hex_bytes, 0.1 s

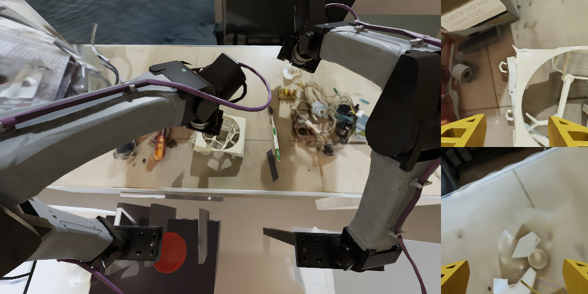R 247 479 497, 22 77 60, 90 7 -43, 69. L -59 452 251, -9 92 38, 96 19 -23, 42. Camera 548, -2 93 36, 100 2 0

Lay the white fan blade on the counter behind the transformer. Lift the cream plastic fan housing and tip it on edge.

7C87FF86F7FD7E37FA40C7E18138858008008008B6
